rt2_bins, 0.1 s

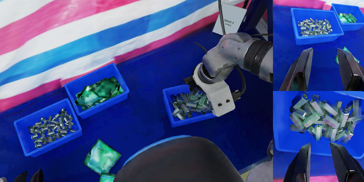R 274 -209 72, 7 0 -100, -5 100 0, 26. L 215 220 128, 77 -40 -50, -24 -91 35, 34. Camera 57 49 768, 36 -15 -92, -38 -92 0

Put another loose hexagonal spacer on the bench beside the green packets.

0 128 128 123 128 128 126 170 128 128 128 128 128 128 148
